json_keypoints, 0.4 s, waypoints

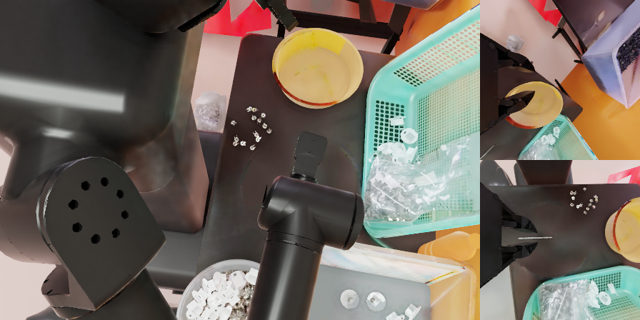R 256 -69 61, 4 22 -97, 99 -14 1, 23. L 197 352 90, 52 0 -85, 54 -77 33, 47. Camera 178 -295 990, -4 32 -95, 99 13 0
{"right": {"points": [251.2, -95.7, 177.7, 234.8, -66.1, 60.6, 276.9, -72.0, 60.9]}, "left": {"points": [134.1, 351.5, 192.0, 215.0, 325.8, 100.8, 179.0, 377.3, 78.7]}}

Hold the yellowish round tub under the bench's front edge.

{"right": {"points": [252.0, -91.0, 164.8, 233.3, -66.8, 46.9, 274.9, -71.0, 46.9]}, "left": {"points": [133.1, 350.8, 190.5, 213.1, 324.9, 98.7, 177.6, 375.8, 77.0]}}
